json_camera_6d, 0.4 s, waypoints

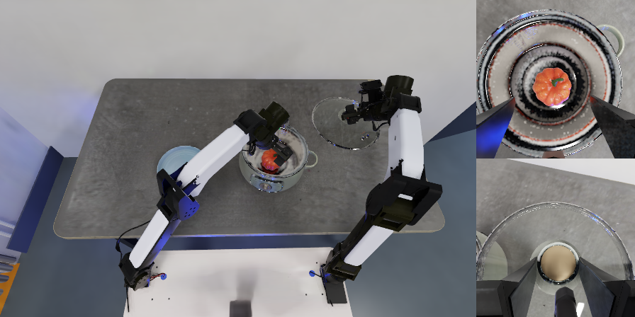R 381 -152 844, -19 -12 97, 96 -21 16, 46. L 109 -35 829, 31 19 93, 68 64 -35, 88. Camera 876, 2 -51 -86
{"right": {"position": [0.381, -0.152, 0.844], "rotation": [-0.188, -0.969, -0.159, 0.964, -0.213, 0.157], "gripper": 0.046}, "left": {"position": [0.109, -0.035, 0.829], "rotation": [0.667, -0.742, -0.069, 0.678, 0.644, -0.355], "gripper": 0.088}}

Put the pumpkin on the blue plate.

{"right": {"position": [0.381, -0.152, 0.844], "rotation": [-0.189, -0.969, -0.160, 0.964, -0.214, 0.157], "gripper": 0.000}, "left": {"position": [0.124, -0.015, 0.902], "rotation": [0.676, -0.736, -0.024, 0.683, 0.639, -0.354], "gripper": 0.088}}
